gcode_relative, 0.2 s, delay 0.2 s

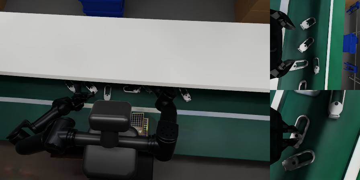R 412 -54 35, 0 1 -100, 34 -94 -1, 21. L 329 301 133, 57 5 -82, 9 -100 0, 106. Camera 4 -113 1311, 30 4 -95, 7 -100 -2

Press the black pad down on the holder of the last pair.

T1 G91 G1 X0.0 Y-0.2 Z-0.4 A0.2 B0.3 C0.0 S0.0
T2 G91 G1 X0.0 Y0.0 Z0.0 A0.0 B0.0 C0.0 S106.3
